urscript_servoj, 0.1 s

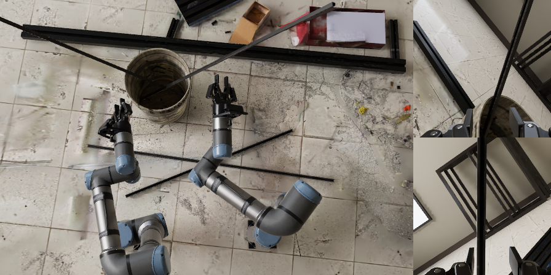R joints -39 -93 -107 20 39 32, 615 -111 558, 100 0 0, 0 -84 -54, 44. L joints -76 -70 -125 -7 86 -47, 540 311 453, 92 16 -37, 38 -61 70, 44. Camera -4 -3 2386, 20 -2 -98, -1 -100 2
servoj([-0.6727, -1.6145, -1.8667, 0.3465, 0.6746, 0.5656]) # right
rq_move(128) # right
servoj([-1.3247, -1.2221, -2.1872, -0.1136, 1.4972, -0.8212]) # left
rq_move(126) # left

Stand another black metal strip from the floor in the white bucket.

servoj([-0.7012, -1.5138, -1.9217, 0.2999, 0.7032, 0.5659]) # right
rq_move(126) # right
servoj([-1.5205, -1.1341, -2.2237, -0.4133, 1.7216, -1.1072]) # left
rq_move(127) # left
